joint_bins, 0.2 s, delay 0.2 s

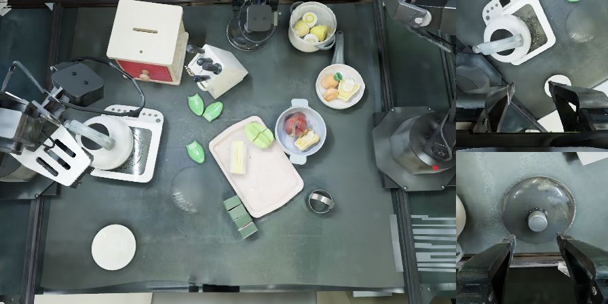R joints -41 33 -18 0 74 -131, 334 -84 68, 1 0 -100, -1 100 0, 46. L joints -11 -21 19 0 93 -63, -52 236 243, -1 2 -100, -63 -78 -1, 43. Camera -141 -11 708, 20 -1 -98, -2 -100 1

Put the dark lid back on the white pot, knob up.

128 131 132 128 121 128 204 128 128 128 128 128 128 184
